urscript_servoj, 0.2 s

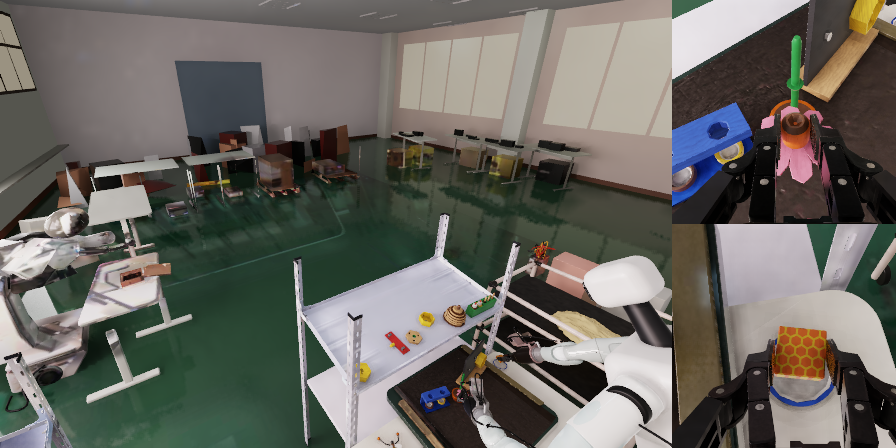R joints 55 -65 -62 59 -2 35 -15, 561 -284 39, 66 -8 -75, -12 -99 0, 37. L joints -40 38 57 -80 10 11 36, 459 144 157, 67 -54 -51, -63 -77 -2, 22. Camera -117 1122 1421, 79 -45 -42, -49 -87 0
servoj([0.9536, -1.1272, -1.0834, 1.0254, -0.0355, 0.6058, -0.2679]) # right
rq_move(158) # right
servoj([-0.6920, 0.6578, 0.9932, -1.4030, 0.1742, 0.1911, 0.6218]) # left
rq_move(199) # left

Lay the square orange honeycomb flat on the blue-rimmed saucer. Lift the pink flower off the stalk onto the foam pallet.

servoj([0.9546, -1.1264, -1.0815, 1.0243, -0.0368, 0.6062, -0.2667]) # right
rq_move(254) # right
servoj([-0.5156, 0.7646, 0.8120, -1.3441, 0.1726, 0.1888, 0.7143]) # left
rq_move(255) # left
